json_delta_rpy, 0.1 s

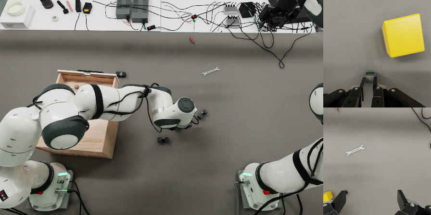R 611 -509 429, -3 3 -100, 4 -100 -3, 89. L 252 -120 31, 0 0 -100, 10 -100 0, 16. Camera -54 -17 1074, 39 -1 -92, 0 -100 1

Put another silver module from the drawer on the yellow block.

{"left": {"grip": 0.00}}
